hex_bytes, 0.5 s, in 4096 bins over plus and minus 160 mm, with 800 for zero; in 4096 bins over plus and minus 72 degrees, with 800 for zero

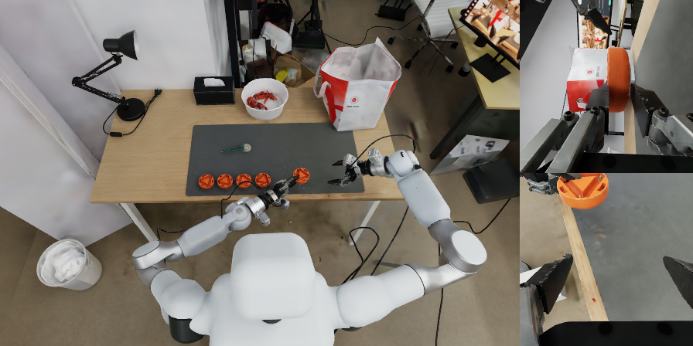R 280 1137 666, -70 67 24, 33 0 94, 88. L 143 1149 653, 80 -1 60, 4 100 -4, 24. Camera 1262, -1 86 51, 100 1 0

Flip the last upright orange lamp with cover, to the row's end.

80080080080080080021959E9F56BD6256E27E9D44
